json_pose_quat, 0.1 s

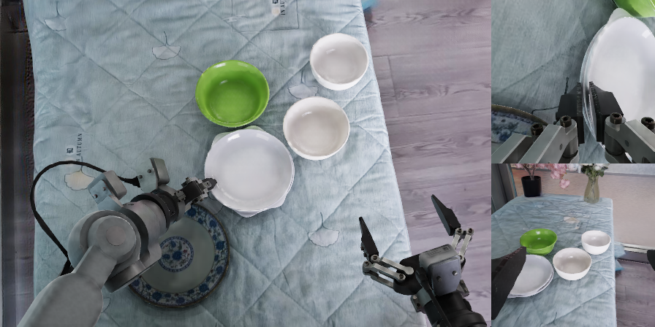R 423 -197 263, 95 17 -25, 18 -98 2, 100. L 566 44 23, 46 -51 -73, 20 -74 65, 7. Camera 153 34 1208, 35 -4 -94, -12 -99 0
{"right": {"position": [0.423, -0.197, 0.263], "rotation": [0.049, -0.787, -0.079, -0.610], "gripper": 0.100}, "left": {"position": [0.566, 0.044, 0.023], "rotation": [0.317, 0.912, 0.178, 0.192], "gripper": 0.007}}

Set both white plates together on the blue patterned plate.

{"left": {"rotation": [0.317, 0.912, 0.176, 0.191], "gripper": 0.000}}
